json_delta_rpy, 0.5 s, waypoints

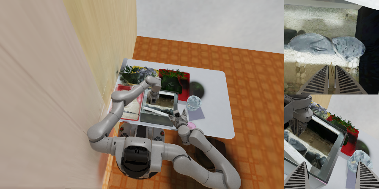R 365 -271 255, 75 0 -66, 32 -87 36, 119. L 522 -65 93, 5 6 -100, -2 100 6, 15. Camera -177 -24 1373, 52 4 -85, 10 -99 2

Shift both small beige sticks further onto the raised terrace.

{"left": {"position": {"x": 0.0, "y": 0.3, "z": -3.1}, "rotation": {"roll": 0.0, "pitch": -0.1, "yaw": 0.0}, "grip": 0.08}}
